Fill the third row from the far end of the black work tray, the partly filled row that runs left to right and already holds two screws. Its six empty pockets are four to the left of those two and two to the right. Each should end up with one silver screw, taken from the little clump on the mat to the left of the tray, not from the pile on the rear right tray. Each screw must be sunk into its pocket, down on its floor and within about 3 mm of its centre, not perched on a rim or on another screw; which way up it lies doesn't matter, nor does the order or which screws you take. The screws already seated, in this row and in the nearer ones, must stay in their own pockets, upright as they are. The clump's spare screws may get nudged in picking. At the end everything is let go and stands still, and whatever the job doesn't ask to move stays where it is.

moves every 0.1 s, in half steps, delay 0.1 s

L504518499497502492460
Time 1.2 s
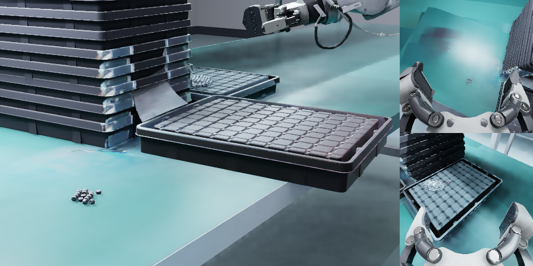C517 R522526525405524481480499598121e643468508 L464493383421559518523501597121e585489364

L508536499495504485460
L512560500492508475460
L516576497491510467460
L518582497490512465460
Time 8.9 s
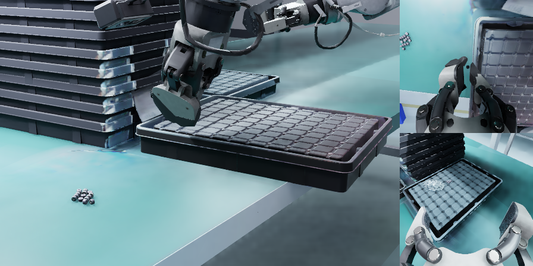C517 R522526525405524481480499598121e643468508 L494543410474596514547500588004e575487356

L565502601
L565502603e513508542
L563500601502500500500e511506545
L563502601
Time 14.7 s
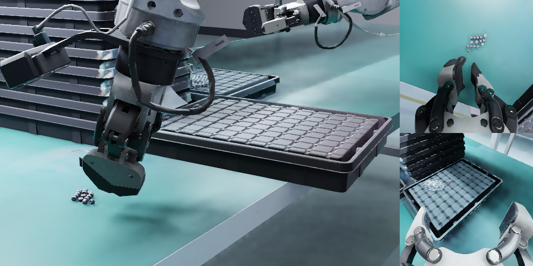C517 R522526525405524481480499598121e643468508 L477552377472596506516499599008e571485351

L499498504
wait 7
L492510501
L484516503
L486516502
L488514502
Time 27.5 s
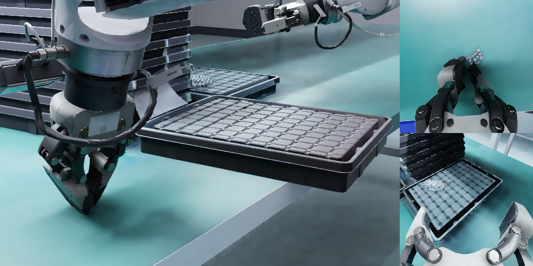C517 R522526525405524481480499598121e643468508 L469556378480596521570499572008e554475340

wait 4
L500502500500500500495
L500500500500500500495
hold
hold
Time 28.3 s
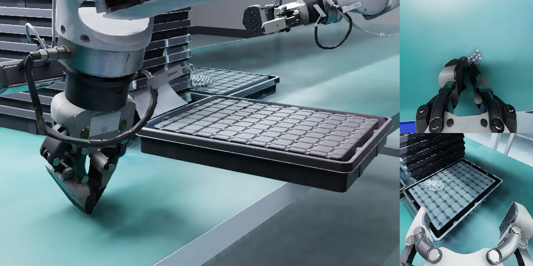C517 R522526525405524481480499598121e643468508 L469556379481596521570498571004e554475339

hold
L503486495500498500508
L505474493
L507458491
L508452489
L505468491
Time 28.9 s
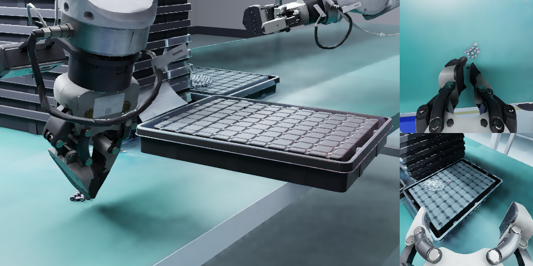C517 R522526525405524481480499598121e643468508 L471551378481596521569498572004e556474337

L501490496
hold
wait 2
L505484507
L511470516
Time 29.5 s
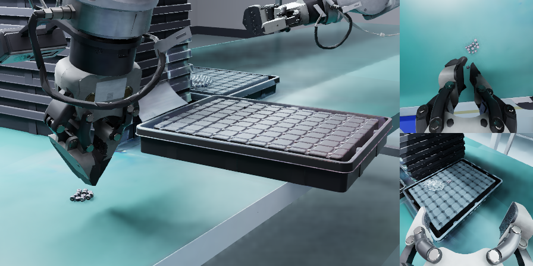C517 R522526525405524481480499598121e643468508 L472548377481596521569498572004e557473336

L532470549500496502500
L553480577500490502500
L569494600502488502500
L572502606502486500500
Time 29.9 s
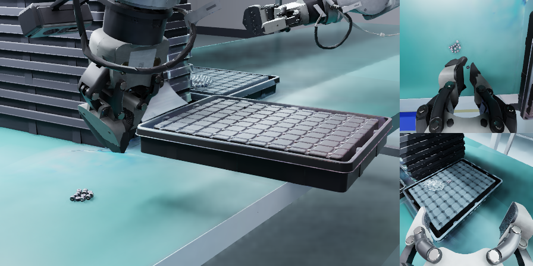C517 R522526525405524481480499598121e643468508 L478543387478596519564500577004e561476337

L574504608502486500500
L572502608502486500500e520524535
L574504608502486500500e516524538
L572502606502486502500
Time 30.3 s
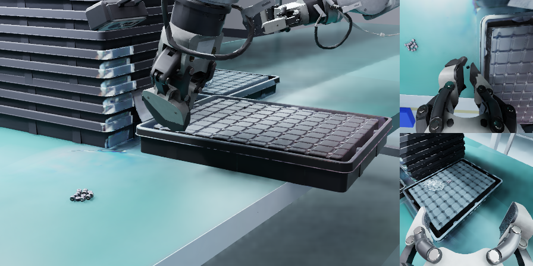C517 R522526525405524481480499598121e643468508 L492543407475596516553500585004e567481344

L572502604504488499500
L569502598504490499500
L550502573
L537502553
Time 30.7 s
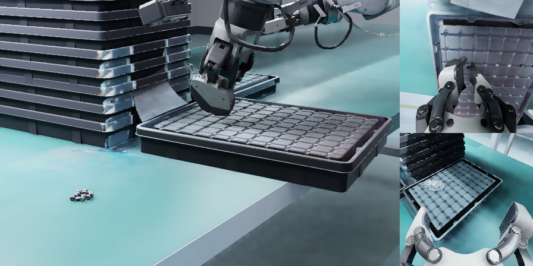C517 R522526525405524481480499598121e643468508 L505544426473595515545499589004e570486354

L516500524e489500508
L508500509e488498500
hold
hold
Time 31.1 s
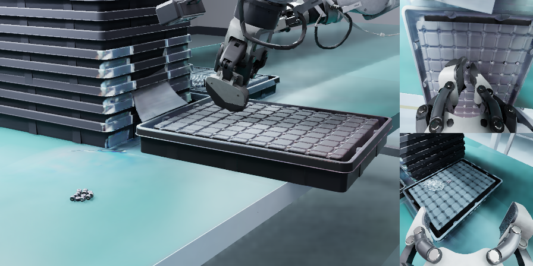C517 R522526525405524481480499598121e643468508 L508544431473595515545498589004e570487356

hold
L496506501
L496512503
L498514502
L499512504
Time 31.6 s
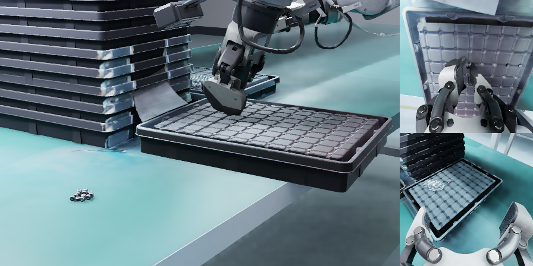C517 R522526525405524481480499598121e643468508 L508545430473595515545499589004e570486356

L501510504e485496496
L501508504e485496494
L498506498
hold
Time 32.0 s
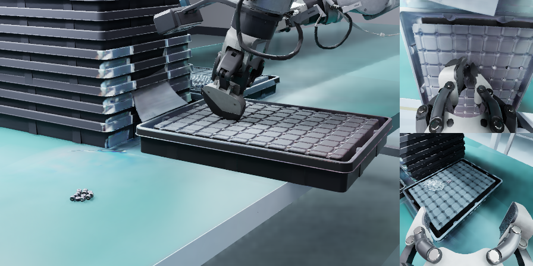C517 R522526525405524481480499598121e643468508 L507547431473595515545498589004e568486355

hold
L502502500498500498514
L502502500498500498505e491498497
hold
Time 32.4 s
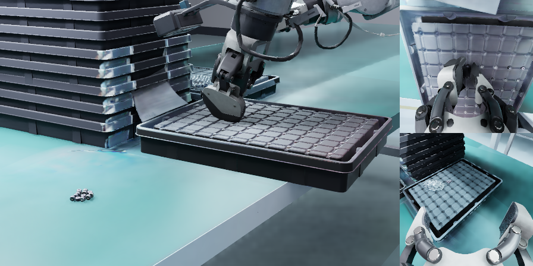C517 R522526525405524481480499598121e643468508 L508547431474595515545499589010e568486355

hold
hold
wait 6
L495488493
L492474487
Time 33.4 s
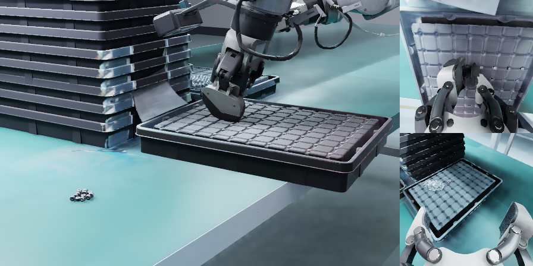C517 R522526525405524481480499598121e643468508 L508547431474595514545499589009e567486355

L469476456502490502500
L450486431502480502500
L441494408498468500500
L439496409500464500500e493484467
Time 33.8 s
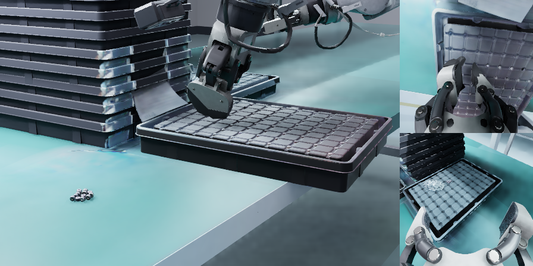C517 R522526525405524481480499598121e643468508 L501544421473595512537499593009e566484350

L438500405500464500500e491484467
L435500399498464500500
L436502403500462500500
L434506403500462500500
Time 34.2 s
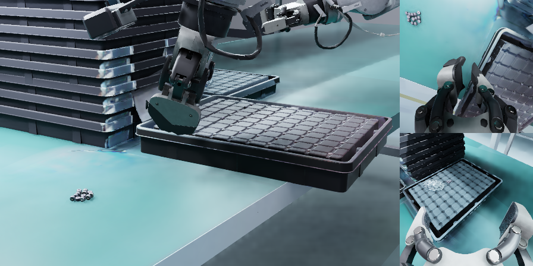C517 R522526525405524481480499598121e643468508 L489544402472596505511498599009e565482345

L439518413498468500500
L445528424498474500500
L464532455500486500500
L478530479
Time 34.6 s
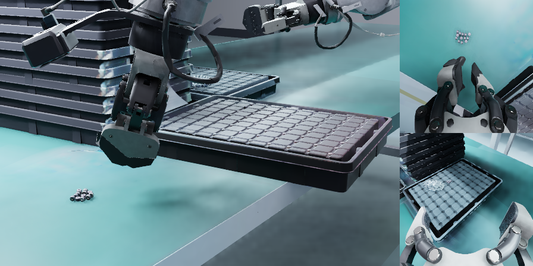C517 R522526525405524481480499598121e643468508 L478549385471596498491500600009e563481345

L491516497
L496504501
L497498505
hold
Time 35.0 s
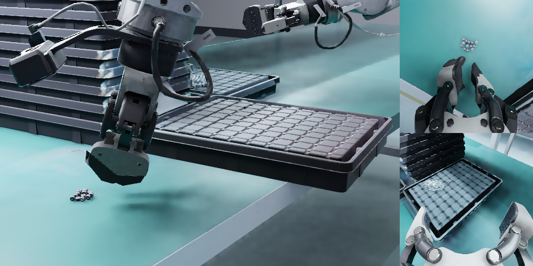C517 R522526525405524481480499598121e643468508 L477552383472596497490500599009e563481346

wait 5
L492508499
L484516499
L484516499
L488512500
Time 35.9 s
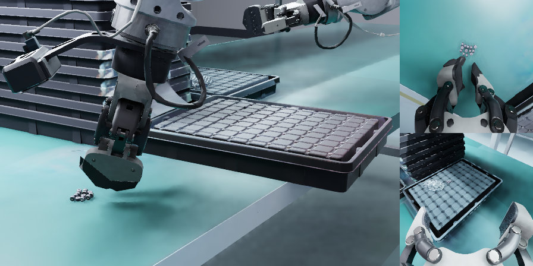C517 R522526525405524481480499598121e643468508 L475554383471596498490499600009e562482347

L490512500
L492510499
L492506499
L490504500
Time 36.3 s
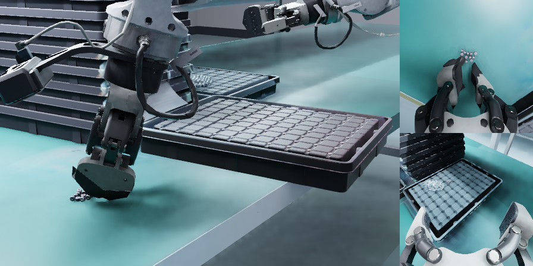C517 R522526525405524481480499598121e643468508 L473556383471596498490499600009e560482349

L490502500
L489500498
L494500499
hold
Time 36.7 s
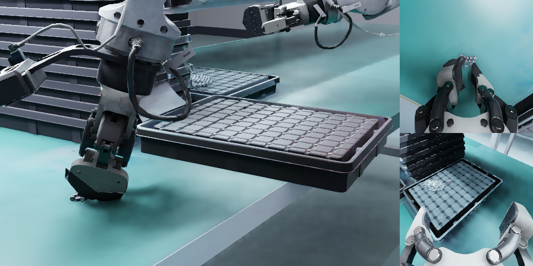C517 R522526525405524481480499598121e643468508 L471556383471596498490499600009e559482350

hold
hold
hold
L500500498500500500495
L500500500500500500495
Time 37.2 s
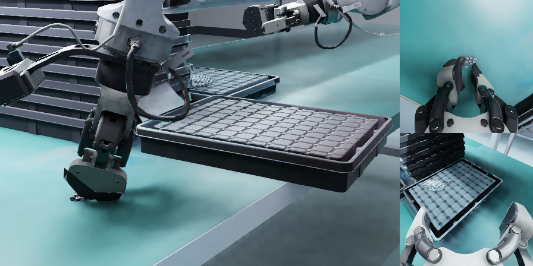C517 R522526525405524481480499598121e643468508 L471556383471596498490499599007e559482350

L500500500500500500495
hold
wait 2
L504486499500500500508
L508474501
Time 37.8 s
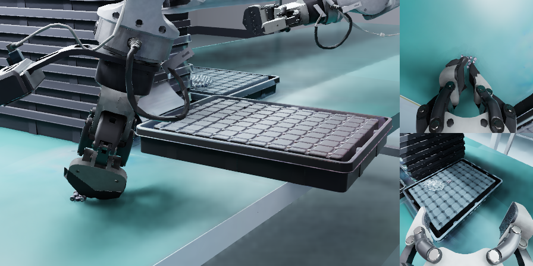C517 R522526525405524481480499598121e643468508 L471556383471596498490499599002e559482350

L510460498
L514454498
L508470499
L504490497
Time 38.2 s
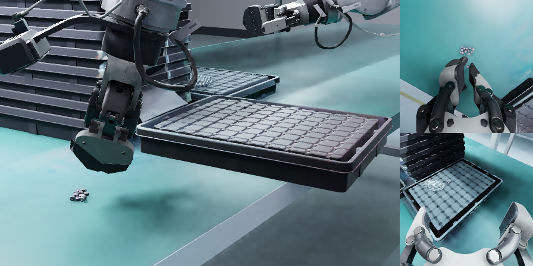C517 R522526525405524481480499598121e643468508 L473548384471596498490499599002e560481347

L504500497
hold
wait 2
L512486500
L523472504
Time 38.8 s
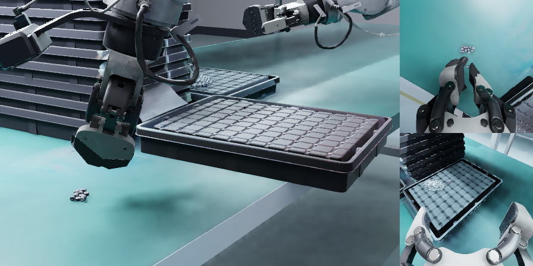C517 R522526525405524481480499598121e643468508 L473547384471596498490499599002e560481346

L543474540500516500500
L562482571500532502500
L574494593500542500500
L572502596500544500500
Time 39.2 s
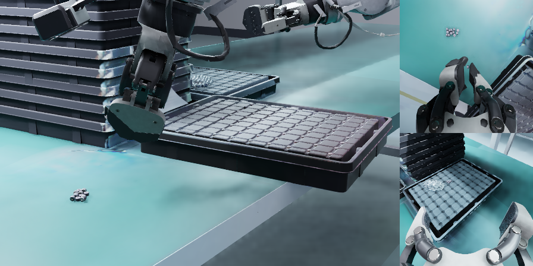C517 R522526525405524481480499598121e643468508 L483543393470595502504499600002e564480343

L571504602502544500500
L572504604502544500500
L567504601502540502500e488502512
L564502595500538502500e482502515
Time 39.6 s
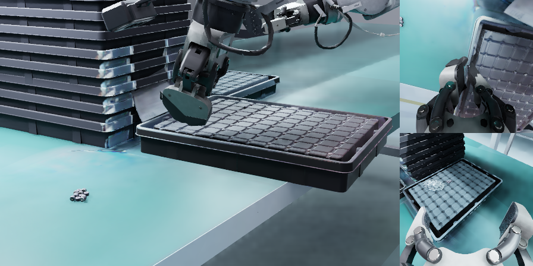C517 R522526525405524481480499598121e643468508 L497543412472595511534499594002e565481345

L544500570500522500500
L530498550502506500500
L512498524
L506500511
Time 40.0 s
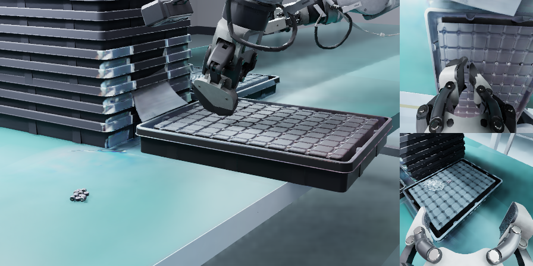C517 R522526525405524481480499598121e643468508 L505544425473595515545499589002e563482348

hold
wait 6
L500506500
L500512502
L500514502
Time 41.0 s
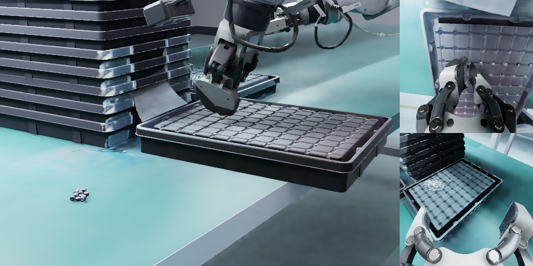C517 R522526525405524481480499598121e643468508 L505544425473595515545499589002e563483349

L502514502
L502512502e489496496
L502510502e485494494
L497506496
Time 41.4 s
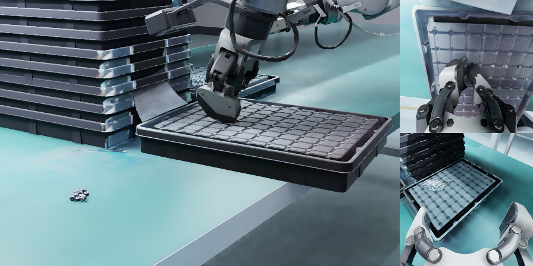C517 R522526525405524481480499598121e643468508 L505547426474595515545498589002e563483349

L497502496
hold
L499500496498500500514
L499502496498500500506
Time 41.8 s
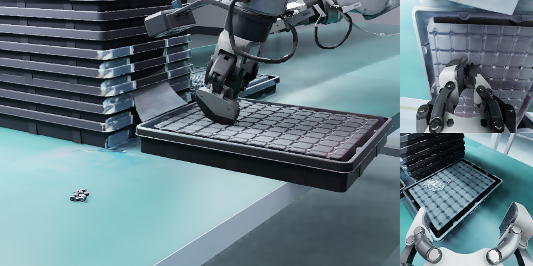C517 R522526525405524481480499598121e643468508 L505547426473595515546499589004e562482349

L498500498
hold
hold
hold
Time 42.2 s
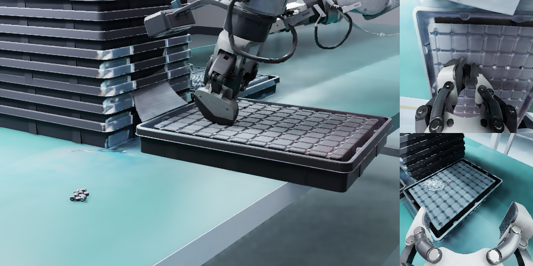C517 R522526525405524481480499598121e643468508 L505547426473595515546499589008e562482349

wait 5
L494488491500490500500
L489476484500480500500
L470478464502462500500
L457488446502446500500
L453496437500438498500
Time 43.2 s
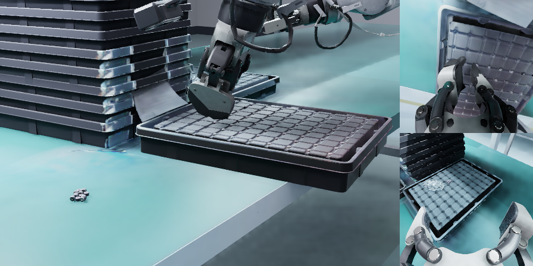C517 R522526525405524481480499598121e643468508 L501544420471595509526499597008e562482349

L458500440502438498500
L454500441502442500500e524520537
L453500437500444498500e541530564
L450506427502466498500
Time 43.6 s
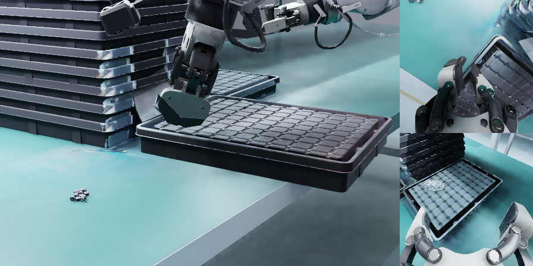C517 R522526525405524481480499598121e643468508 L491543407470595495483500598008e564484352

L440510417504488497500
L435520409e497500505
L436528415e494502513
L464536451
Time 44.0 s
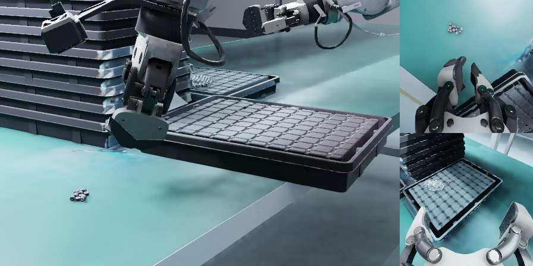C517 R522526525405524481480499598121e643468508 L479546390472596493474499597008e566486356

L480534475
L491520497
L496506499
hold
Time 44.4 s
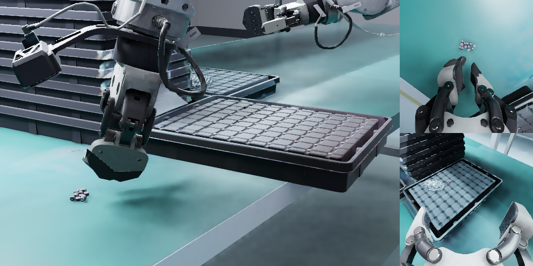C517 R522526525405524481480499598121e643468508 L475552385472596493472499596008e565486358

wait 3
L492508501
L486516498
L485516496
L488512498
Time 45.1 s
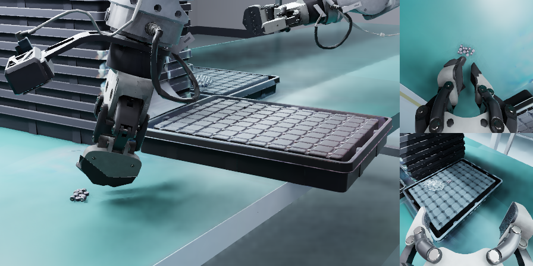C517 R522526525405524481480499598121e643468508 L473554385472596493473499596008e564486359

L492512499
L494510499
L493508497
L491504497
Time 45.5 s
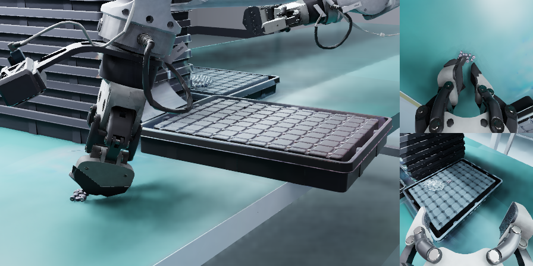C517 R522526525405524481480499598121e643468508 L471556385472596493473499596008e562486360

L489502498
L489500498
L494500499
hold
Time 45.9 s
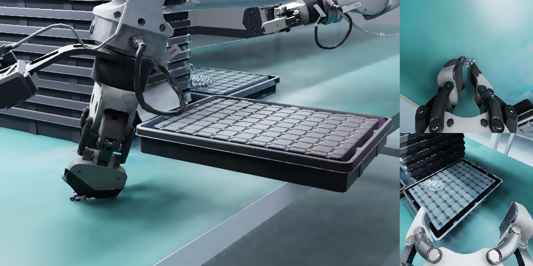C517 R522526525405524481480499598121e643468508 L470556384472596493473499596007e561486361

hold
hold
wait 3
L500500500500500500495
L500500500500500500495
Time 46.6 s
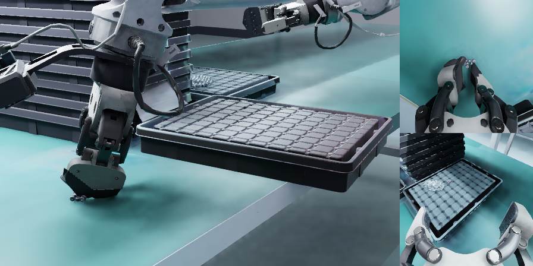C517 R522526525405524481480499598121e643468508 L469556384472596493473499596006e561486361

hold
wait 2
L504486501500500500508
L509472503
L510460500
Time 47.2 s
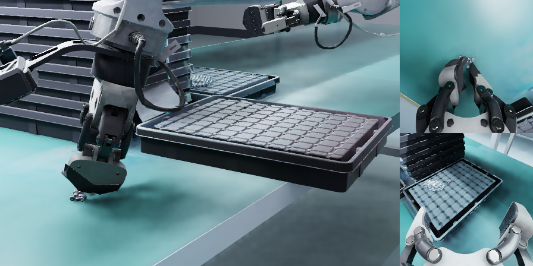C517 R522526525405524481480499598121e643468508 L470555385472596494472498596004e561486360

L514454502
L508472501
L504492499
L504502499
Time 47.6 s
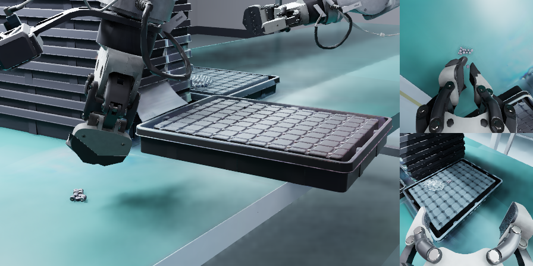C517 R522526525405524481480499598121e643468508 L471548385472596494473498596004e562485358

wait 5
L510488500
L520474501
L539474528500520502500
L556480556500540502500
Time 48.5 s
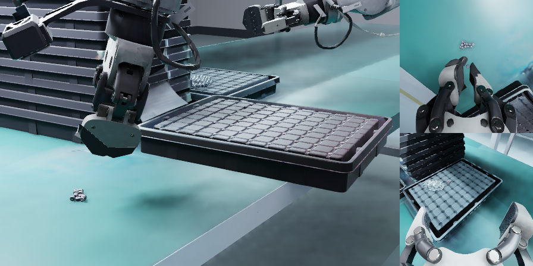C517 R522526525405524481480499598121e643468508 L474544386472596494475499597004e564485356

L571494578500552500500
L570500584500556500500
L571504588500558500500
L569504588500558502500
